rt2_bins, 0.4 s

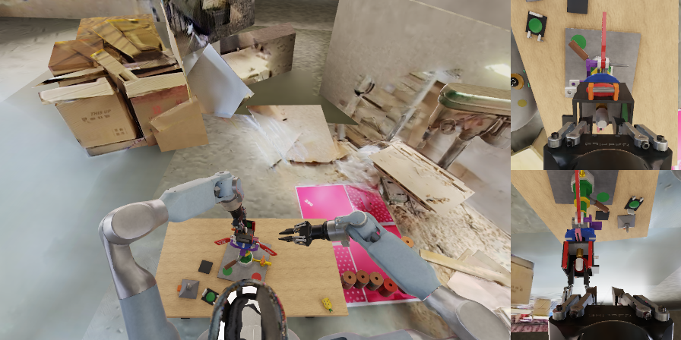R 416 -126 780, 16 85 -50, -98 19 2, 22. L 501 15 682, -5 -25 -97, 98 -19 0, 27. Camera -59 1 1676, 68 -3 -74, -1 -100 2

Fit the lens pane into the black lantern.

0 128 128 128 128 128 128 200 128 133 147 128 128 129 177
